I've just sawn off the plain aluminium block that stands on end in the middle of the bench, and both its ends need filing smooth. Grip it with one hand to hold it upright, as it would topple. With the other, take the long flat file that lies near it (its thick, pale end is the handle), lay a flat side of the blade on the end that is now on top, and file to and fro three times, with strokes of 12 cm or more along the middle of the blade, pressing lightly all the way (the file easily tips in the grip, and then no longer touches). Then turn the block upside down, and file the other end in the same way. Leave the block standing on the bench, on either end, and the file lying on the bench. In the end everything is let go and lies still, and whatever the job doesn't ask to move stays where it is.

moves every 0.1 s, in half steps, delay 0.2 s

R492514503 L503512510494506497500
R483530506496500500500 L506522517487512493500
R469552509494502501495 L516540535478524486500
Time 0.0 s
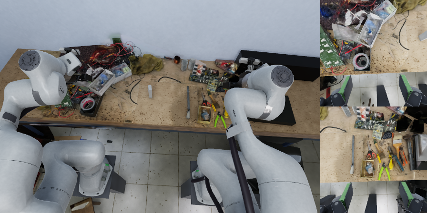C561 R601678370503586550600500493088e577639221 L411681383504588548600501492087e415637233

R455568515492504501495 L525552548470534481500
R448578520490504503493 L537558560467540475500
R442582520488504503500 L543562568465544474500
R442582520488504505495 L548562571467544473500
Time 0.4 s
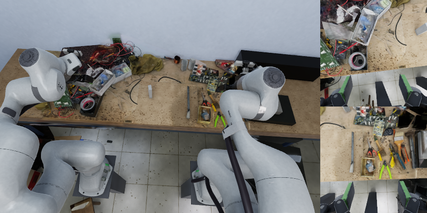C561 R598685371504588547600499493083e577637222 L412687385512591541598495482087e411632240

R442580522488504505500 L552562569471544473500
R442580522487504507495 L553558565477542472500
R442582520487504507500 L555556561481542472500
R442582520487506507495 L558554556487540471500
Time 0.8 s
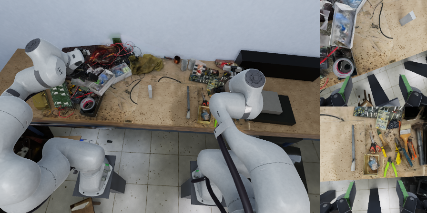C561 R591697373505591541600498491078e578632227 L419697393531592523591479464087e403620259

R442584520485506506500 L560552554489540471500
R444584520485506506495 L562552552495538470500
R444584520483506506500 L564552550497536472500
R444586520483506506495 L564554550501534472500
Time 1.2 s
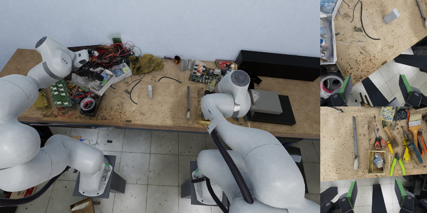C561 R584710375505594534599499489073e578625236 L428707400547588510578464449087e401614279

R444586520483506506500 L565554547503532472500
R444584520483508506495 L565554547507532473500
R444582522481508506500 L565556547509530473500
R446582524481508506495 L567556545513528474500
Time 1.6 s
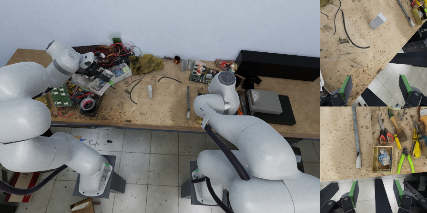C561 R578723376505596526599498487068e578618248 L438715405560580502563454438087e404612295

R446584526481508506500 L567558545517528474500
R446586526481508506495 L567558543521526474500
R448588524481508506500 L567558541523526473500
R452590523483508506495 L567560539525524473500
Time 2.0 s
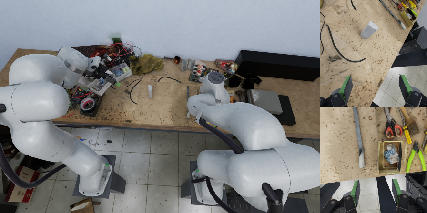C561 R572735377506598517599497484063e577613264 L448724409571571498547451427087e412613310

R456590523483508506500 L569560539529522473500
R462592522486508503495 L571562539533520474500
R468592522488506501500 L570564537535518474500
R476584521492504501500 L568564533539516474500
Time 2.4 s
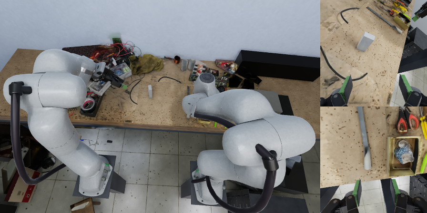C561 R566748379504600508598498482058e577611282 L458733413580561498532456416087e421616323

R484574520494502501500 L562562532541514473500
R492550517 L539544526532510478500
R498534514500502498495 L533538525532508480500
R499522512502502498495 L527530525532504482500
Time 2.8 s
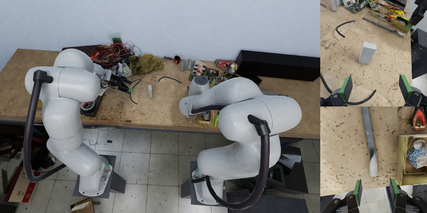C561 R562759380503600503598498480056e577612297 L468741416585552502522468408087e428621332

R501514510502502498495 L529526523532504482500
R501508510 L522518518525502485500
R503506510 L518518516521502488500
R503506510 L514514517521500488500
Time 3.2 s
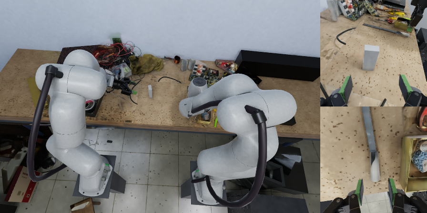C561 R561765380503600502598498480051e577614304 L474748418589545506516482403087e432626339

R503506510 L514512517521500488500
R503506508 L512512515519500490500
R503504508 L512512515517500490500
R503502508 L510512515519500490500
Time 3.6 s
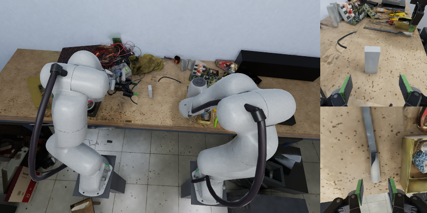C561 R561766380503600502598498480051e577614305 L476751418591541509514490402087e433629342

R503500510 L509510513517498490500
R505500510 L505508513513498491500
R503500508 L505506512511498491500
R502502504 L503500512509498493500
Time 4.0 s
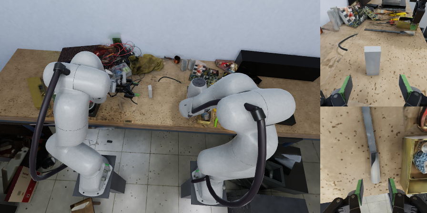C561 R561766381503600502598498480051e577614306 L477754419592538511514496401087e434630344

L501498512507498493500
L501496512505498493500
L501494512505498493500
L501496512506498495500
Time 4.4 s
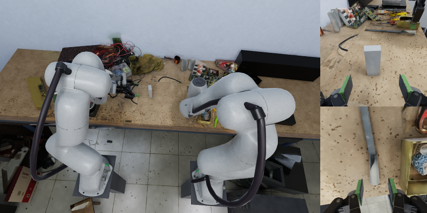C561 R562766381503600503598497479051e577614306 L478754419592537512514498401087e434631345

L499498510
L499500506
hold
hold
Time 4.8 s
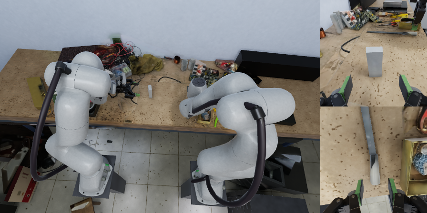C561 R561766381503600503598497479051e577614306 L478754420593535514515500401087e434631345

hold
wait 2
R500518498 L510516499498496500500
R498540498 L518534496498494500500
R498554496500498500495 L540544500498494500500
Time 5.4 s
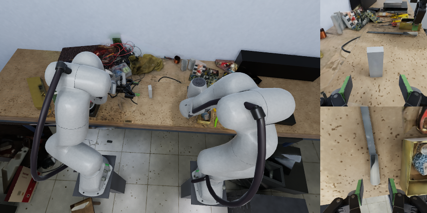C561 R561766382503600503598497479051e578615307 L478754420593534514515501401087e434632346

R500562496498500500495 L559552502
R502550496498500502495 L547540503
R504536500 L549534509
R502524504 L545528511501500506500
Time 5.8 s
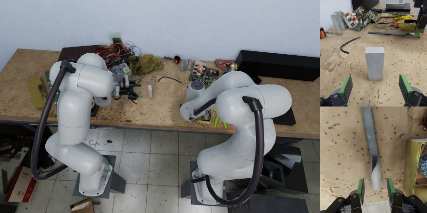C561 R561772381504600503598497480046e578616312 L484758420593532517518499402087e436635348

R502516504 L545526511501500506500
R502510504 L537522506501500506500e538514498
R500510502 L533522505501500508500e538512496
R500508502 L528522503499500508500
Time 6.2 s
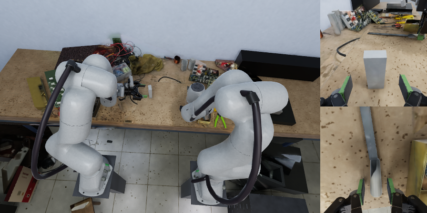C561 R561776381503600503598498480046e579618316 L490761422593531517518499402087e438637350

R500508500 L523520504499500508500
R500508500 L519516504499500508500
R500506500 L515516504499500506491
R500506500 L515514504499500506491
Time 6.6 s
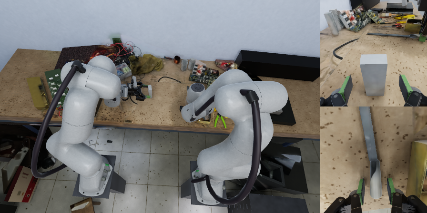C561 R561777381503600503598498480046e579619317 L495763422593531517518500402087e442639350

R500504500 L515514504499500506492e531508493
L514514502499500506491e533508490
L514512500499500506491
L510510499499500506491
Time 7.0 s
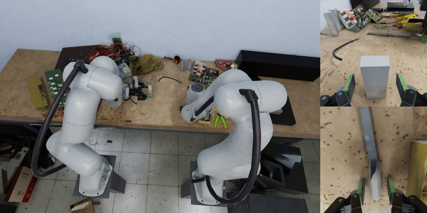C561 R561777381503600503598498480046e579619318 L497764423593531517518500402079e443640350

L506506499
hold
hold
hold
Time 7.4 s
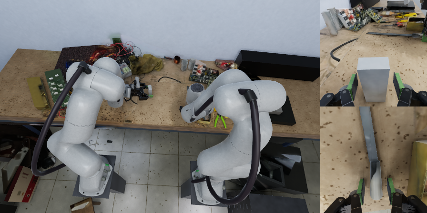C561 R561777381503600503598498480046e578619318 L499765423593532517518501402070e446641350

hold
hold
hold
hold
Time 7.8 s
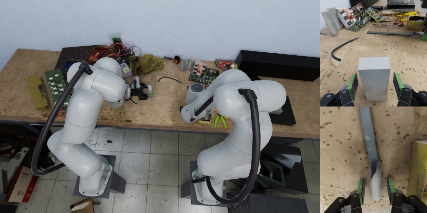C561 R561777381503600503598498480046e578619318 L499765423593533517518501402070e447641349

hold
hold
hold
hold
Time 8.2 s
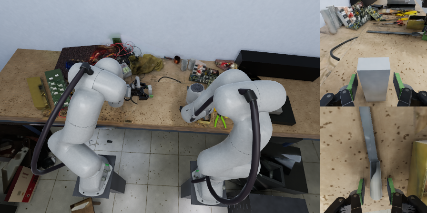C561 R561777381503600503598498480046e578619318 L499766423592534517518500402070e447641349

hold
R500500500500500500460 L498498500500500500460
R500500500500500500460 L498498500500500500460
R500500500500500500460 L498498500500500500460
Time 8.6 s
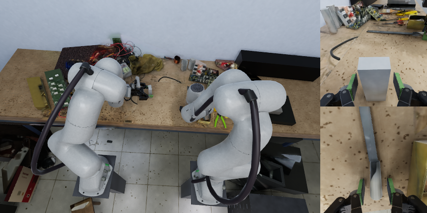C561 R561777381503600503598498480045e578619318 L499766423592534517518500402069e447641349

R500500500500500500470 L498498498500500500460
R500500498500500498478 L498498498500500500460
R500500498500500498478 L498498498500500500460
R500500498500500500478 L500498498500500500460
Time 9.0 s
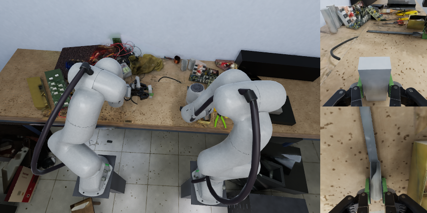C561 R561777381503600503598498480023e578619318 L499766423592534517518500402042e447641349

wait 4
R500486500
R500472500
R501444506498498500490
R501416512498494500490
R504392522500482500490
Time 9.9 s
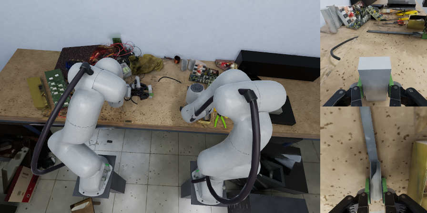C561 R561777381503600503598498480023e578619317 L499766423592534517518500402042e447641349

R507378527504474500490 Le512504497
R507376531504462500490 Le515504494
R507382529504456500490
R505390532502450502490
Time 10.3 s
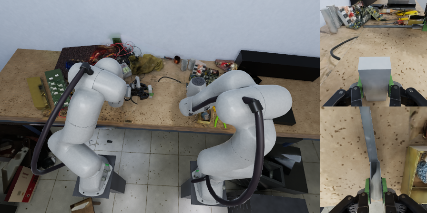C561 R561767385503600502599497488023e578615309 L498766423592535517518500402042e448641349

R502398534502448502490
R500402536500446504490
R500404540500446504490
R502404542500444504490 L502490502e515504494
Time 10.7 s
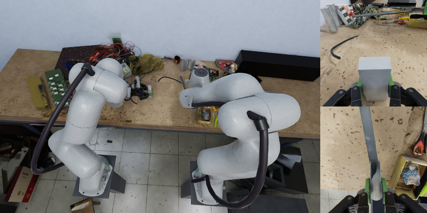C561 R562755389503600504600497509023e577613300 L498766423592536517519500402042e449641348

R503404544500444504490 L502482504e515500490
R499404546501444506490 L504466502
R497404547501446506490 L508454499
R493404547501446506490 L512438495500504498490
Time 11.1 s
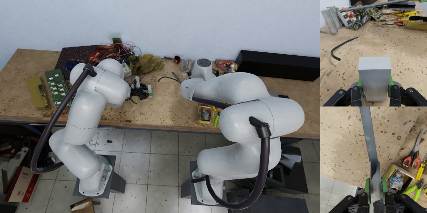C561 R564742396502600504592496540023e577612295 L498764423592535517518500402042e450640347

R491404545501444506490 L511424489500508498490
R489406545501444506490 L512418483500514500490
R489406545499444508490 L511418473498522502490
R487408546499444508490 L513420468498528502490
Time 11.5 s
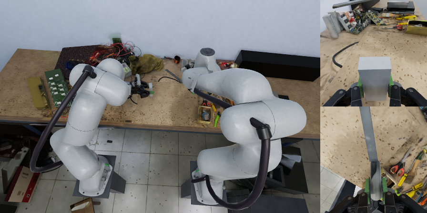C561 R565732403502600505578496563023e578612295 L500758423593534516517500402042e451638344

R487408546499444508490 L513422466498534502490
R485412548499444508490 L515426468498536502490
R483418548499442508490 L517428472500538504490
R483424550497442510490 L520432476500538504490
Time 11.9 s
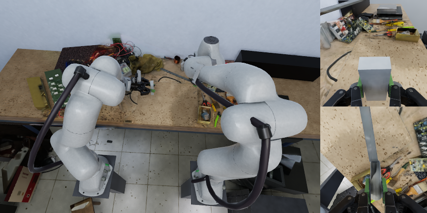C561 R566720409501600505557496582023e578612295 L503748419594533505506499400042e448633340

R483428550497442510490 L522434476501538506490
R483430550497442510490 L522436476501540506490
R481432550497442510490 L522436476501540506490
R481434546497442510490 L520436476501540506490
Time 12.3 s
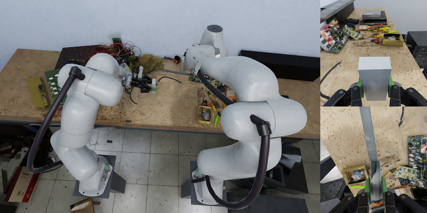C561 R567710415499600504532496595023e579612297 L506739415594533489489498401042e446631339

R481434544497442508490 L518438476501540506490
R480432540497442508490 L516438478501540508490
R480430540497442510490 L516438478503540508490
R480432536497450510490 L516440480503540508490
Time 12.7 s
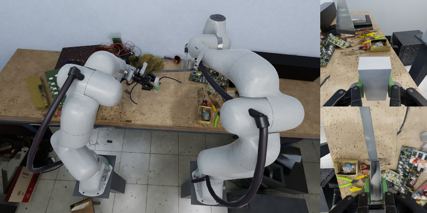C561 R568703420498600503508497600023e579613300 L510732411591532474473497404042e446631338

R481434532497456510490 L514440480503542508490
R480444524497470510490 L512444483503542508490
R478452518499478510490 L511448487503544510490
R477464511499486510490 L509456493503540510490
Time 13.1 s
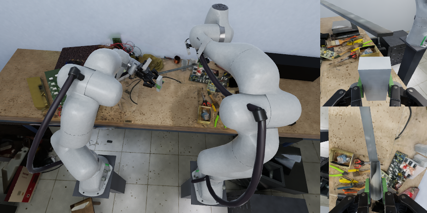C561 R568694425498600501482498598023e580614304 L514721405584532456454497411042e446631338

R479474506499490510490 L506468499503536510490
R478480502497492508490 L502480504503530510490
R478484502497494508490 L497492508503522508490
R478484502497494508490 L493494511503518508490
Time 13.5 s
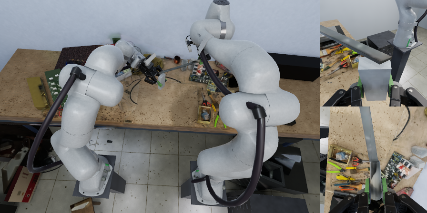C561 R568691426497600502477498597023e580614306 L517712402575532443440496420042e447632339

R480484504499494510490 L491494513503514508490
R482486504499496508490 L489490513503512508490
R490490503499498506490 L489488513503512506490e484508520
R496496500 L487488513503510506490
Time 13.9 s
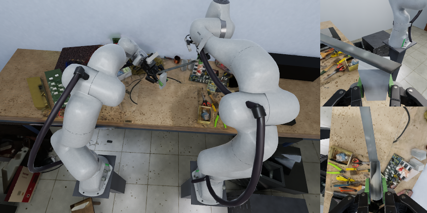C561 R566690426495600501476498597023e580614306 L518709401571533438435496424042e448633340

L487488513503508506490
L484490516503506506490
L483492514505506506490
L485496512505506506490
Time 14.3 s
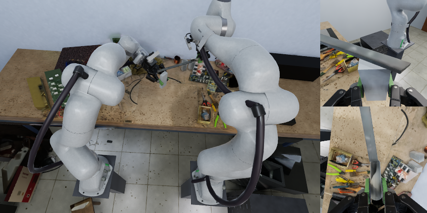C561 R565689427493600500475498597023e580614307 L518708401570533436434495425042e447633341

L487496511505506506490
L487496511505506506490
L487496511505506506490
L487496511502504504490
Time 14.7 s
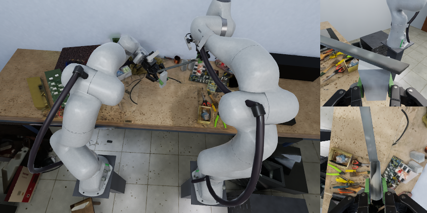C561 R565689427493600500475498597023e580615307 L518707401569533436433495426042e447633341

L491496509
L496500504
hold
L504504498
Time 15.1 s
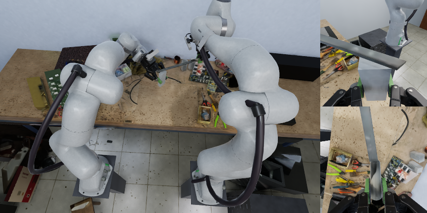C561 R565689427493600500475498597023e580615307 L516707403567535435432495427042e446634342

L504504498
L502504498
hold
hold
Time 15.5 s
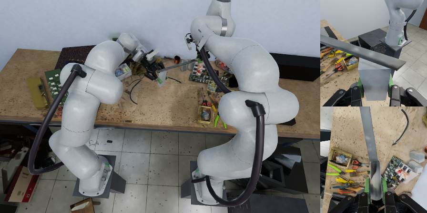C561 R565689427493600500475498597023e580615307 L517707402567535435432495427042e446634342

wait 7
R506508499502500498490
R512516499502498496490
R516520500503498492490
R520522502503498488490
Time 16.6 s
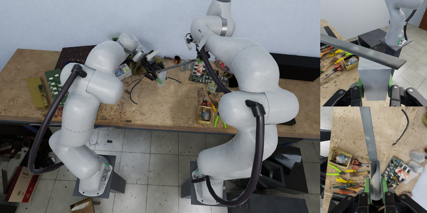C561 R565689427493600500475499597023e580615307 L517707402567535435432495427042e446634342

R520516502504496483490
R520510502504496481490
R486504500506492483490
R457504495504486483490
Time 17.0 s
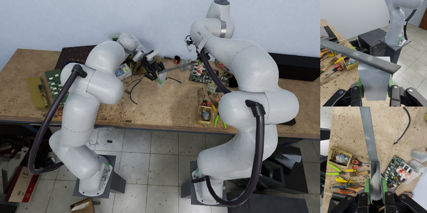C561 R566692427494600500475499597023e580615307 L517707402567536435432495427042e446634342

R443506492504486485490
R428506488504484485490
R426504486505482487490
R432504487505484487490
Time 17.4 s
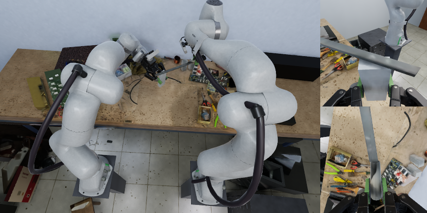C561 R559692426497600500469499595023e578614306 L516707402567536435432494427042e446634342

R432502485507482487490
R430502483507482487490
R434502483507484487490
R431502479506484485490
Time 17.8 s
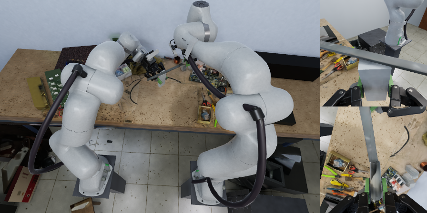C561 R546692423498600501460499592023e576614306 L516707402567536435432494427042e446634342

R429502479508482485490
R438502483509484487490
R492502499507496487490
R546502517507506487490
